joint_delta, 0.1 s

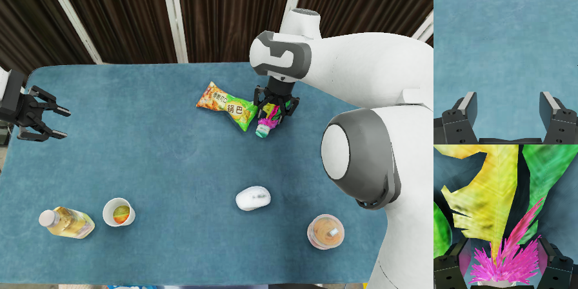R joints -1 44 7 -94 6 115 -23, 575 -154 27, -40 14 -91, -33 -94 0, 56. L joints 13 12 20 -123 -36 110 95, 464 413 190, 3 -57 -82, -100 -5 0, 54. Camera 148 -6 864, 36 2 -93, 2 -100 -2

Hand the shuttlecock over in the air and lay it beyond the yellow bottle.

R499503500503499499500501 L500500500500500500500499
